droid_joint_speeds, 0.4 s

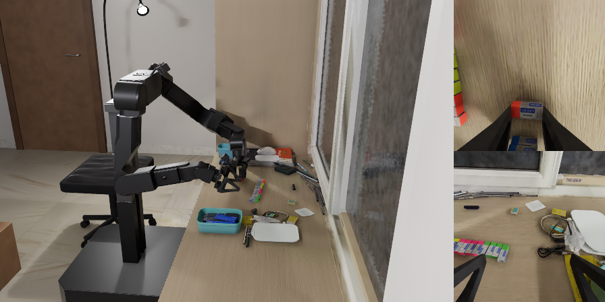R joints 4 6 -1 -106 -4 0 32, 446 -236 105, 94 -1 -34, 0 -100 3, 99. L joints 47 -17 -65 73 36 -48 -67, 437 22 22, 8 -19 -98, -99 13 -10, 33. Camera 545 -1772 813, -9 94 -34, 100 9 0

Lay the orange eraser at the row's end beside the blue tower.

[0.00, 0.00, 0.00, 0.00, 0.00, 0.00, 0.00, 0.01, -0.01, 0.00, -0.01, -0.02, -0.03, -0.01, 0.05, 0.71]
